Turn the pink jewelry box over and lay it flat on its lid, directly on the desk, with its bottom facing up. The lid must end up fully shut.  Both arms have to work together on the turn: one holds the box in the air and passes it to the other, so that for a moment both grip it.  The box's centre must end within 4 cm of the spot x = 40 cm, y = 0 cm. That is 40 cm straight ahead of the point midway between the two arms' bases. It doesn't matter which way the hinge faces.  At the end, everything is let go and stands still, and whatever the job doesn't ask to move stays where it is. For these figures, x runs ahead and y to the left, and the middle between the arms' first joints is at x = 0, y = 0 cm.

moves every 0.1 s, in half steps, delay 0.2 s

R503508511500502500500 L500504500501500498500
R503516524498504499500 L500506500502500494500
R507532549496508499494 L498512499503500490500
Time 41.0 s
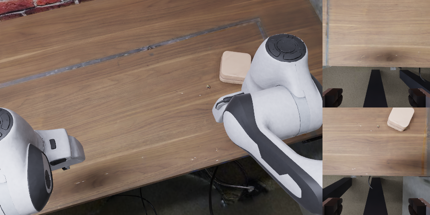C566 R557710337500600498596500529077e589621230 L438710301501600499596499529078e470622192

R511548569494512500494 L497520501505500485500
R512556580490514499500 L499524502506500481500
R513564588488514498496 L501532503507502477500
R511566594488516498495 L503536503508502475500
R510568598489516496500 L505540504509502473500
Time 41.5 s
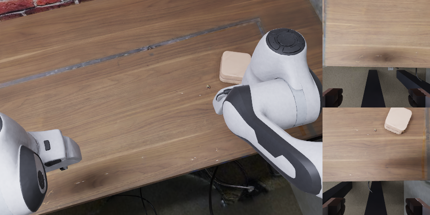C566 R559714344499600498597501525069e587619237 L436711300507600501595494530078e469622192

R507554576490512497506 L507532504506502481500
R506554578490512497494 L505534504506502481500
R506554580490514499494 L507534504509502480500
R509558587492516499500 L505536504510502476500
R506548571492512499500 L505532504509502480500
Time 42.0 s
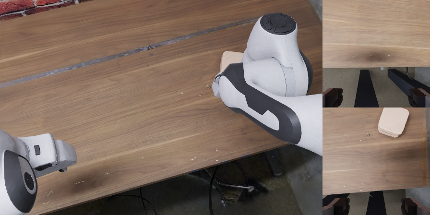C566 R561724359500600493598501518057e582616259 L436715300520598505593480530078e466621194

R507554574492514499496 L503532503507502479500
R506558580492514499500 L504532506507502479500
R505562588492516499500 L504536506510502476500
R504552571494514500500 L504532506508502482500
R505556575491514501495 L503534505508500482500
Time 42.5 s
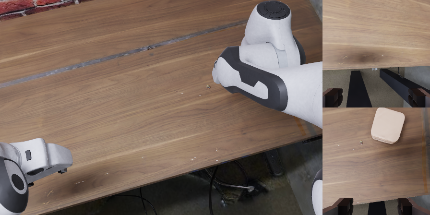C566 R562731371500599490599501512054e578617275 L436719300532594509590466528078e462620196

R506558578491514501495 L503534505506500481500
R507562588491516501500 L503536505509500478500
R506552571494514500505 L503530503507502484500
R506556573492514499495 L503532505508502482500
R504560577492514499495 L503534505506502481500
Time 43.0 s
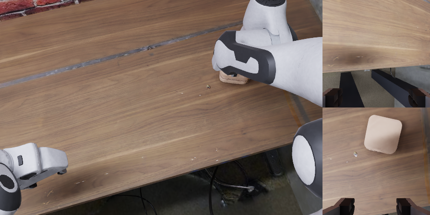C566 R564738382500599487600501506049e576622289 L436723300542590512586456527078e458619200

R506562586491516501500 L503536505507500477500
R505552569491514501505 L501530504506500483500
R506556571489514501496 L498530506506500481500
R507558574489514501500 L499530508506502481500
R507560582489516501500 L499530508507502477500
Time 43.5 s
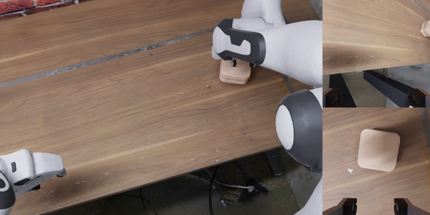C566 R565747395499599485600501499042e574630304 L435728300553583516579445525078e454618205

R506550567489514501500 L499526508506502483500
R506550565489514501496 L498522508503502484500
R504548560489512501500 L499518508502504486500
R502544558491512501500 L502514507502504486500
R502540551492510499500 L502514507502502486500
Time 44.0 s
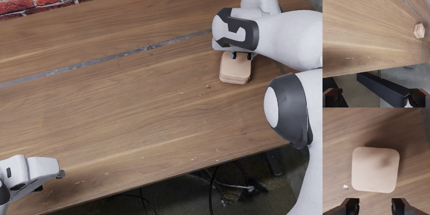C566 R567755406498598482600501493030e573638315 L435732300560577520574436523078e452617210

R502536545492510499500 L500512506502502488500
R503530537494508500500 L500512506503502490500
R502526532493508502500 L500510506503502490500
R502524526493508502500 L503508505502502492500
R501522523493508502500 L503508505501502492500
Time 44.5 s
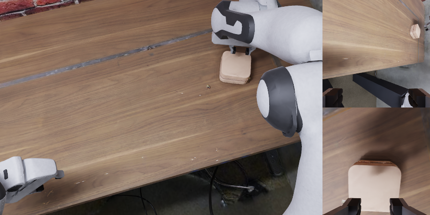C566 R567759413498598480599500489033e573645321 L435733300564574521570433522078e450617214

R501522523494508500500 L503508505501502492500
R501522521496506501500 L503508505502502492500
R501518517496506501500 L503506505502502494500
R501516511496506501500 L503506505502502494500
R500512506496506501500 L504504506
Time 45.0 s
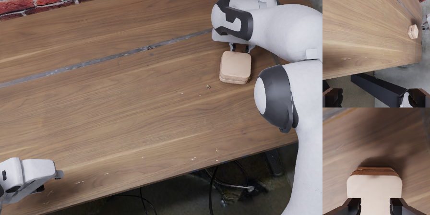C566 R568761416498598480599500488033e573648324 L434734300566572521569431522078e450617216

R499510504495504503500 L504504506
R499510504495504503500 L504504506
R499510504495504503500 L504502506
R499510504496504501500 L503502505
R499512502496504501500 L503504503
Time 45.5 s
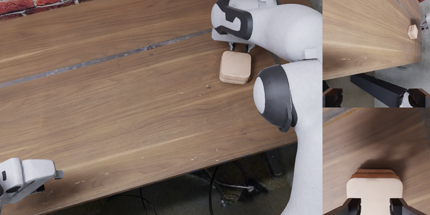C566 R568761416497598479599500487033e573649324 L435734301566572522568430521078e450616216

R499512502496504501500 L501504503
R499510502496504501500 L501502503
R499510502496504501500
R499510502496504501500
R499510502496504501500
R499510502496504501500
R499510502
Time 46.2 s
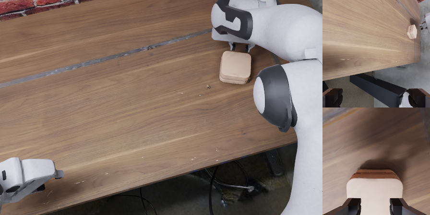C566 R568762416497598479599500487033e573649325 L435734301567571521568430521078e449616217

R501508503
R501504503
hold
hold
hold
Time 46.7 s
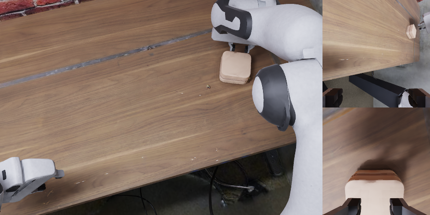C566 R568763417497597478599500485033e573651326 L435735301568571521567429521078e449616218

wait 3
R501504511 L503502499
R501506521 L505504497501500498500
R505514550 L510508495504502495500
R507524574 L515512492505502491500
R507524568 L513514492505502491500
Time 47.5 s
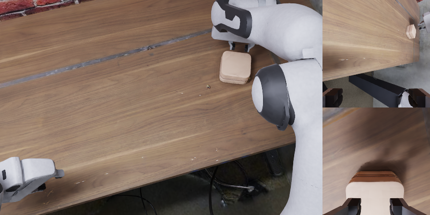C566 R568763419497597477599500485033e573653327 L435735301568570521567428520078e449616219

R504550558 L519520487506502487500
R502572547500498500500 L525526483507502484500
R498584525 L532532479509500480500
R496586507 L535538478510500476500
R494564487 L537540476510498476500
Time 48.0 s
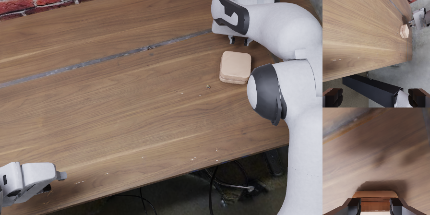C566 R569771427497597477599499485033e573662332 L438737300575562524560421516078e448617223

R491542476 L535542476510498476500
R491516463506502502500 L535542476508496475500
R493500451506508502500 L535540478508494475500
R493492432504518501500 L534540480506492475500
R494484416504526501500 L532540479506490477500
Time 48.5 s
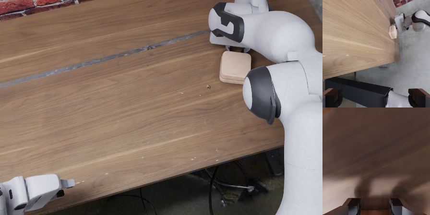C566 R569781424497597476599499484033e573667334 L444742297582548530547412511078e447617233

R489480398502534501500 L530540480505488478500
R485478384502538501500 L528538480504486480500
R486478394502532501500 L521532482503488484500
R482480389503534499500 L518530483503488484500
R476480385503536499500 L518526483503486484500
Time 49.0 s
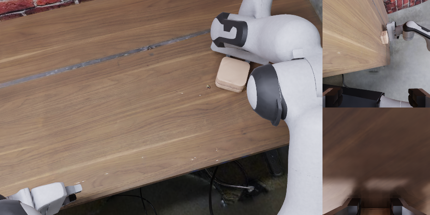C566 R568782413491597477594500466033e573659331 L449747296586534539533406509078e446621247

R476482393503534499500 L518524485503488484500
R471480390503534499500 L521526486503488484500
R465480388503536499500 L523528487503486484500
R466480397503534499500 L523526487503488484500
R459482394503534499500 L523526487503486484500
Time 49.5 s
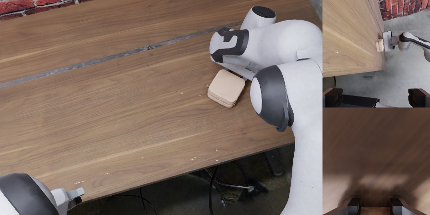C566 R564782397485597478583500444033e571649324 L451751295585524548524403507078e445625258

R454482395503536499500 L521526486503486484500
R456482404503534499500 L519524487502486486500
R450482402503534497500 L521524488503486484500
R446482402503534497500 L523524488503484484500
R449482412503530497500 L521522488503486484500
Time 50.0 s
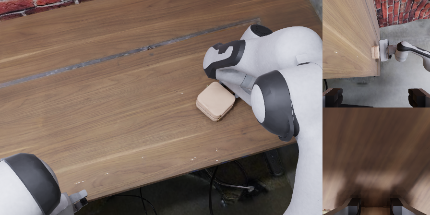C566 R557782383480596481568500426033e569642318 L453754295581516556516401505078e443631267

R442482414503520499500 L521524488503484484500
R434482418503510499500 L520524490503484484500
R439484428 L520522492503484484500
R435484428 L521522492503484484500
R431484427 L521522492505484485500
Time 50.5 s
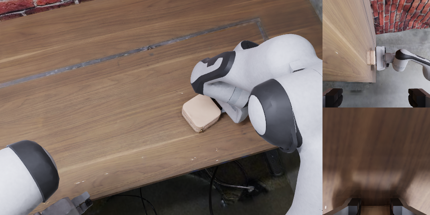C566 R545781371477596483557499418033e566638313 L455758294576508564508400503078e439638274

R440486432 L520520492505486485500
R437486429 L525534494502490488500
R435486428 L528546497501494490500
R444486433504498499500 L530548499501498492500
R440486432 L534552500500500494500
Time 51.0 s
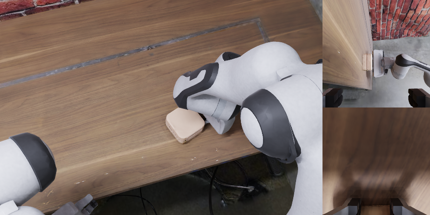C566 R532781362477596483557499418033e561637310 L458762294571502571503400500078e436646281

R437486429 L534556500498500493500
R446486434 L531550502498500493500
R440488432 L527544500498500493500
R439488430505498497500 L525538500500500494500
R447488436 L521530499500500494500
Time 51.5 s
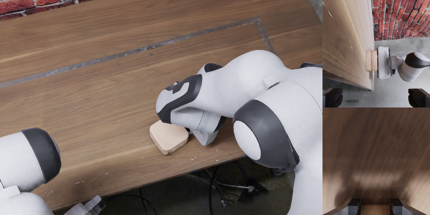C566 R519781353475595482557499418033e557636307 L462771295571502571503400500078e434655287

R444488433 L519522500500500494500
R442488433 L515516499500500494500e497530516
R448488439505500497500 L515510501500500494500e500524513
R445488436 L513506498500500494500
R441490435 L516504497
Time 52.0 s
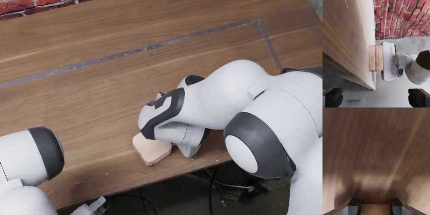C566 R507780345475595481557499418033e553636305 L463776295571502571502400500078e433661290

R450492442 L516500497
R441494441504486499500 L516500497
R438496446504478499500 L515498499
R443496456504474499500 L515498499
R447498462504472499500 L515498499e516506509
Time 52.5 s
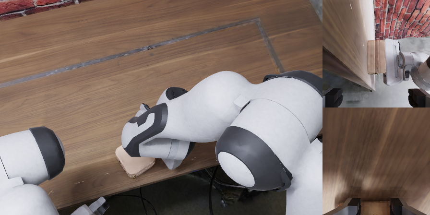C566 R493779334475595480560499420033e547636301 L463776295570501571502400499078e433662291

R455502464503474499500 L516498497e518506510
R462504469503476499500 L516500497
R473506474503480499500 L515500494497502495500
R479506474503486497500 L513500494497502495500
R483504475503490497500 L510498495
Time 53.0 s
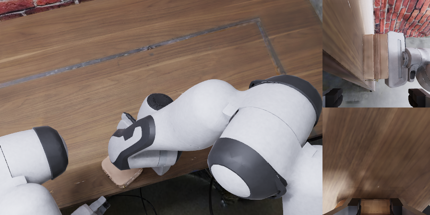C566 R484779329477595478570500428033e544636299 L464776296570501571502400499078e435663292

R485504474501492496500 L510498495
R487504475501492498500 L510498495
R488504477503492499500 L510498495e518506508
R490504478503494499500 L510498495e520506511
R490502478503494499500 L510500495
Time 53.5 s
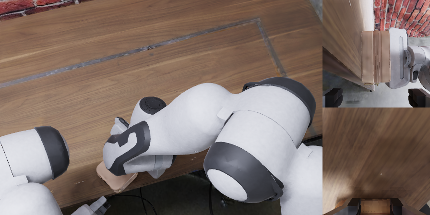C566 R481779326477595477572500430033e542637298 L464776296570500571501400499078e435663292

R494502481 L510500495
R495502484 L508498496
R498504487 L505498497
R499504489 L505498497
R499504489 L505498497
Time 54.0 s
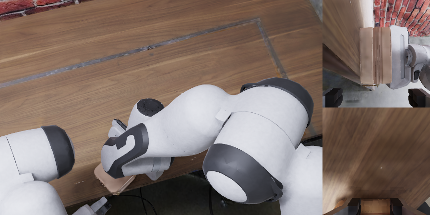C566 R480779325478595476572500431033e542637298 L465776295571500571501400499078e437664293

R499502489 L507498498
R501502490 L507498498
R501502490 L507498498
R502502492 L507498498
R502502492 L505498497
R502502492 L505498497
R502502494 L505498497
R504502495 L503498499
R506502496 L503498499
R505500497 L503498499
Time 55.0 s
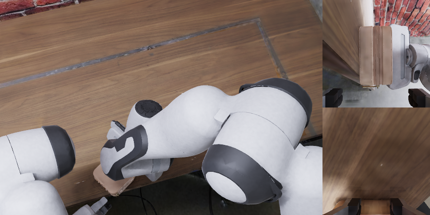C566 R479779324478595476573500432033e541637298 L465776295571500571501400499078e437664293

R507500498 L503498499
R507500498 L503498499
R507500498
R507500498
R507500498
R506500500
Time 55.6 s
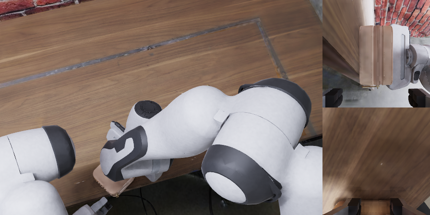C566 R479779324478595476573500432033e541637298 L465776295571500571500400500078e437664293

R504498499
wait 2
R501496503
R492496493 L497498503
R481496481 L494498504
R468498469 L487498506
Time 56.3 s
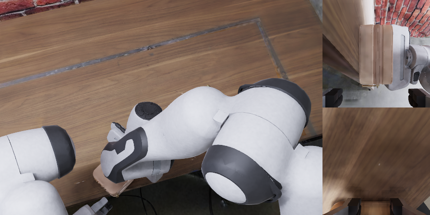C566 R480780323479595477573500432033e541637297 L465776295571500571500400500078e437664293

R457498457 L482498509
R450498452 L477498512
R448500452 L475498513
R455500462 L475498511e504498499
R461502472 L476498509e506498502
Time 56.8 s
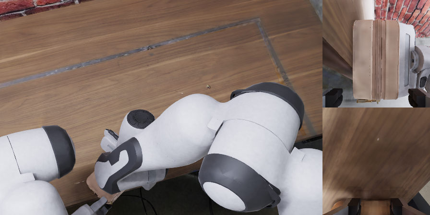C566 R474779316479595478574500432033e538637295 L464777295571500571499400500078e437664293

R472504489 L481498506
R482504498 L485500506
R486506504 L488500505499502502495
R487506506 L491500503499502502495
R487506506 L491500503499502502491
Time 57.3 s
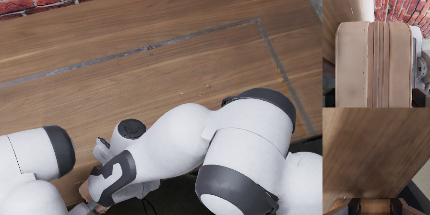C566 R470778311479595478574500432033e537637292 L462776296570500571499400500077e437664293

R487504506 L491500503499502502491
R489504507 L491500503500502500491
R489504507 L491500503500502500491
R489504507 L492500504500502500491
R489504507 L493500502499502502491
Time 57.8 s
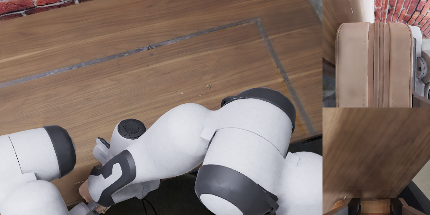C566 R470779311479595478574500432033e536637293 L462776296570500571499400500058e438664293

R489504507 L493500502499502502491
R490504505 L493500502499502502495
R492504504 L493500502499502502495
R506488513 L495500503499502502495
R518472523501502498500 L495500503502502501506
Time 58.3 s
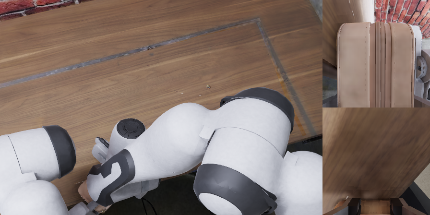C566 R469779312479595478574501432033e536637293 L461776296570500571499400501048e438664293

R535450535501502496513 L495490503498502499500
R551432544501502496513 L496482505497502497500
R559416546501500496507 L496472505495500496500
R568408543502500494508 L496462507489500490500
R574404539504500493508 L496450507482498486500e519438473
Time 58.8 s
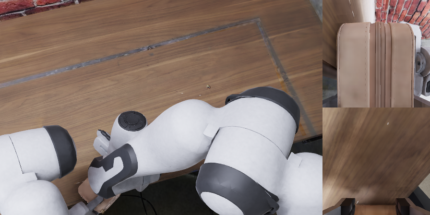C566 R471775319479596479572501431047e539635292 L461776297570500571498400502048e438663293

R577406534505502491506 L496444505476498482500
R579408530505502491510 L499442508475496481500
R579410528505502491510 L503442509473496481500
R577412527503502490506 L505444510473496481500
R577412527503502490507 L508444515469496479500
